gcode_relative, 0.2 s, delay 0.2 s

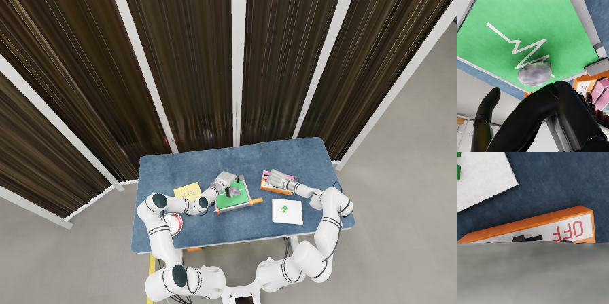R 476 -259 53, 0 -2 -100, 56 83 -1, 47, tips -20 91 117, -35 129 136, -30 86 77, -42 85 60, -61 80 54. L 439 -16 125, -28 -43 -86, 84 -55 0, 89, tips 16 74 132, 33 150 143, 31 83 84, 45 84 68, 61 80 58. Camera -95 34 1296, 55 -3 -83, -10 -99 -3

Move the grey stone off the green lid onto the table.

T1 G91 G1 X1.8 Y5.1 Z0.6 A0.0 B0.0 C0.0 S46.0
T2 G91 G1 X0.0 Y0.0 Z0.0 A0.0 B0.0 C0.0 S87.5
